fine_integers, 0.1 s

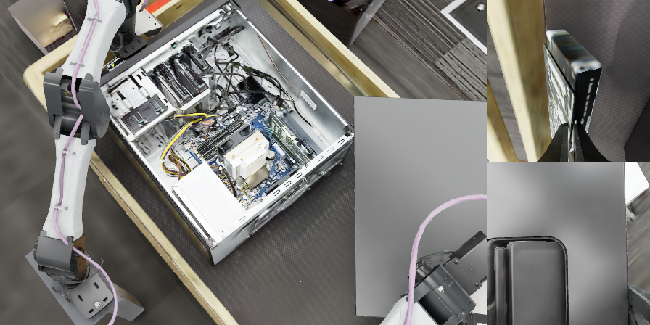R 489 -304 244, 38 -31 -87, -70 -71 -5, 75. L 379 556 93, -14 18 -97, 1 -98 -18, 3. Camera 143 -144 1202, 23 26 -94, 75 -66 0
48947,-30409,24444,26811,-11251,7291,7541,37884,55581,9276,-29503,-344,1991,314

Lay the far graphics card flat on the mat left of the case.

49341,-30418,24644,26794,-11280,7541,3555,37669,55339,5682,-29745,-238,2865,0
